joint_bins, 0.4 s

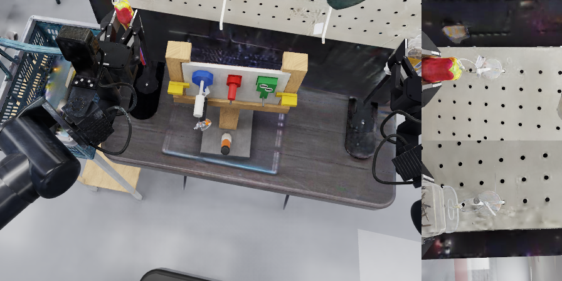R joints -36 -43 55 -86 -56 -12 -33, 657 -247 325, 100 1 -2, 1 -100 -5, 62. L joints -18 48 -34 -103 51 2 32, 607 281 335, 100 2 -6, 2 -100 3, 30. Camera 231 46 857, 32 7 -94, 21 -98 0

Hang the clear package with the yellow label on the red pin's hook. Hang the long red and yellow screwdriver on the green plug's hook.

128 124 127 120 126 132 125 117 126 129 129 124 130 132 130 40
